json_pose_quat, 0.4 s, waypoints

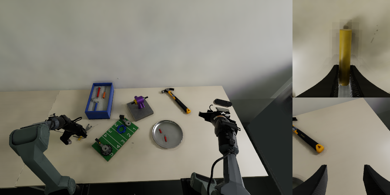R 288 -420 265, 71 -28 -65, -37 -93 -1, 47. L 336 338 28, 21 -16 -96, 62 78 0, 13. Camera -111 -55 895, 64 -2 -77, -4 -100 0
{"right": {"position": [0.288, -0.420, 0.265], "rotation": [0.076, 0.892, -0.172, 0.411], "gripper": 0.047}, "left": {"position": [0.336, 0.338, 0.028], "rotation": [0.125, 0.325, 0.936, -0.044], "gripper": 0.013}}

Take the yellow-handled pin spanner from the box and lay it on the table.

{"left": {"position": [0.337, 0.333, 0.013], "rotation": [0.119, 0.335, 0.934, -0.045], "gripper": 0.009}}
